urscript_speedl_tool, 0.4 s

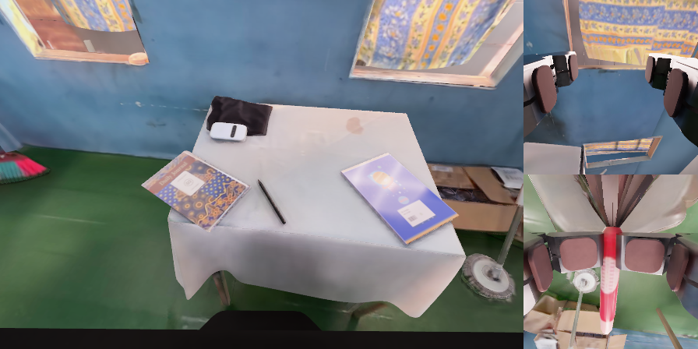R 899 688 -23, 1 100 0, -100 1 -3, 0. L -830 395 598, 26 -17 95, -5 -98 -17, 102. Base. Head 0 50. Camera 503, 0 76 65, 100 0 0

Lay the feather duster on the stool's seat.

speedl(in_tool([0.002, 0.006, 0.055, -0.02, -0.02, 0.00]), a=5) # right
rq_move(255) # right
speedl(in_tool([0.000, 0.000, 0.000, 0.00, 0.00, 0.00]), a=5) # left
rq_move(0) # left
set_base([0.000, 0.000, 0.003])
set_head([0.00, 0.00])
